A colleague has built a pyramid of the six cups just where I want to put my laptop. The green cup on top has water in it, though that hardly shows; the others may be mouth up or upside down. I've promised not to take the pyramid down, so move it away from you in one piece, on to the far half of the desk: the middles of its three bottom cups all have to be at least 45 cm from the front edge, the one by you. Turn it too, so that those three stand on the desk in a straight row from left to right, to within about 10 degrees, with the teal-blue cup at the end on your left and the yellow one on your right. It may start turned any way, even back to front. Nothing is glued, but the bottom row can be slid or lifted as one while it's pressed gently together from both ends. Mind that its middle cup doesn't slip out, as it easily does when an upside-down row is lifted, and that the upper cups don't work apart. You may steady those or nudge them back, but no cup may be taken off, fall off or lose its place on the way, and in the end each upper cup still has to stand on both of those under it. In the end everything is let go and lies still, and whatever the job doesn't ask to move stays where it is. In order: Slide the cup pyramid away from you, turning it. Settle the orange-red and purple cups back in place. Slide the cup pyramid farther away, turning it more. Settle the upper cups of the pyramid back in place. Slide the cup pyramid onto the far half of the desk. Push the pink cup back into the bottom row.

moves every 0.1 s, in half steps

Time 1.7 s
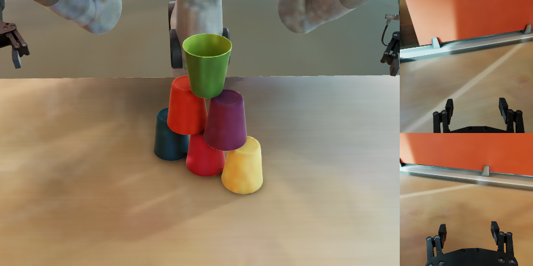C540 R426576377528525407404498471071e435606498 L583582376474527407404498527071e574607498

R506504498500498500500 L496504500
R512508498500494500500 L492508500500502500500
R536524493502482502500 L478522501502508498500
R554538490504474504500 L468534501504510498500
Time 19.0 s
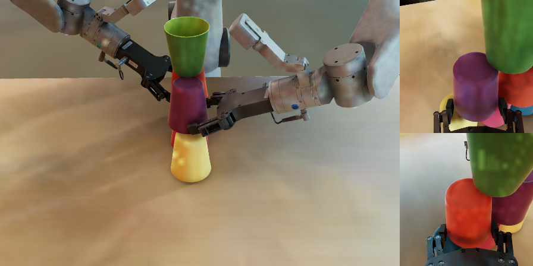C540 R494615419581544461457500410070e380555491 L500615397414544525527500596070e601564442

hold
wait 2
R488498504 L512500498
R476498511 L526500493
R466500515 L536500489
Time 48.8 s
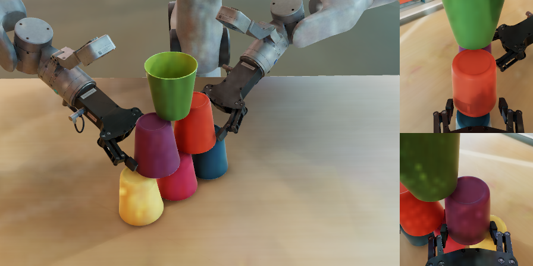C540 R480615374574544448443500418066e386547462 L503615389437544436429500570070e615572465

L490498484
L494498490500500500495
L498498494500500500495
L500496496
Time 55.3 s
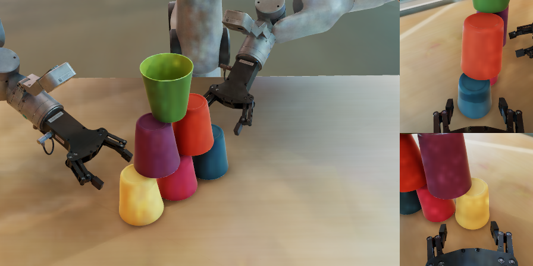C540 R465625376578539451446501416070e385550466 L510620398455545423413500550070e613580475

R503416524492492486500 L482438489
R507422520492492488500 L468458487
R506444516494494492500e489494528 L466474491
R510444512494496492500e491496524 L473490481
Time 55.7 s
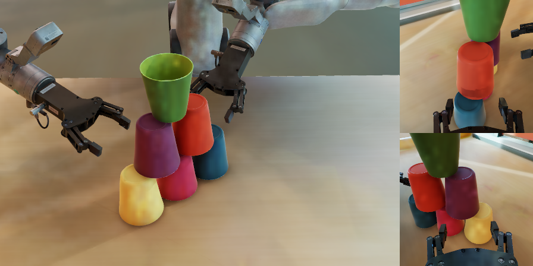C540 R466610380583530453450500413070e382547472 L505612395455544422413500550070e610582471

R519442517496494490500 L479508469
R516450516498494490500 L485510470
R516454510496494492500 L489508478
R518458507496494494500 L490506484
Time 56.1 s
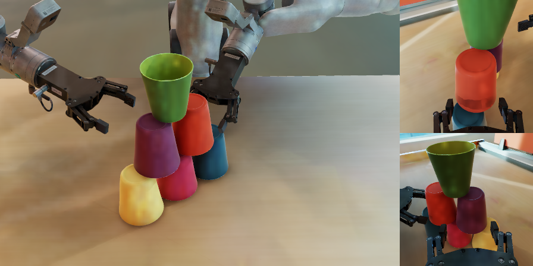C540 R469600382586524455454501411070e381545475 L502614390455544422413500550070e606584468

R518458505496496494500 L492506486
R514468506496498494500 L494504488
R510476506 L496504490
R506486504 L496502494
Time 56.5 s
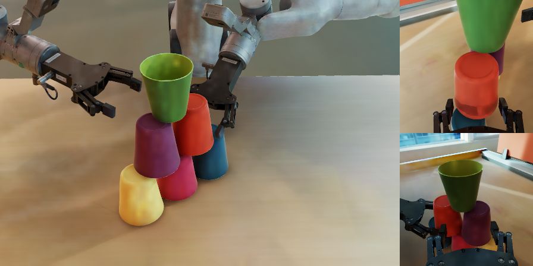C540 R472595383588520456455500411070e380544475 L501615388455544422413500550070e605585467

R504488502498498498500 L496502496
R506488502 L496502496
R506486502 L498502496
R508486502500498498500 L498502496
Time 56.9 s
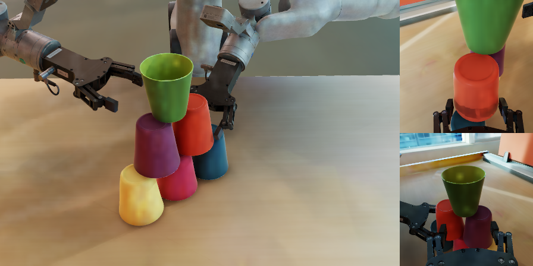C540 R473592384588519457456500410070e380544476 L500615387455544422413500550070e604585466

R506486502498498496500 L498502496
R506488504 L496500496
R506494504
R504498502
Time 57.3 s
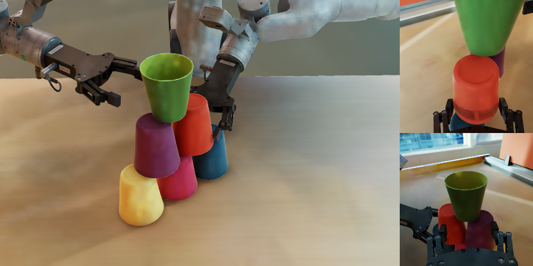C540 R474590384589517458457500410070e380544476 L500615387455544422413500550070e604585466

hold
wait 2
R508500496
R516502492
R532504487
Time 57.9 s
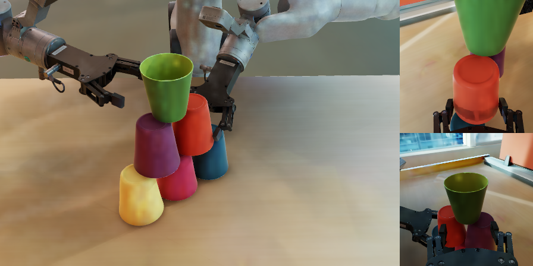C540 R477590383589517457457500410070e381545474 L500615387455544422413500550070e604585466

R541508481
R545506481
R541506483
R524504489
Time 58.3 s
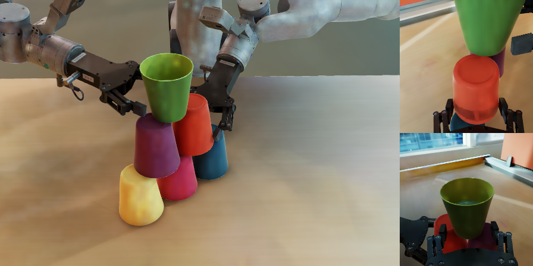C540 R485591379589517458457500410070e383547468 L500615387455544422413500550070e604585466

R520502491
R520502487
R524502489
R512502494
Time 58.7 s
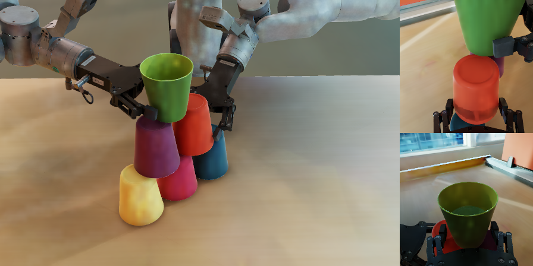C540 R489592378589517458457500410070e385549465 L500615387455544422413500550070e604585466

R510502496
R510500494
R508500496
hold
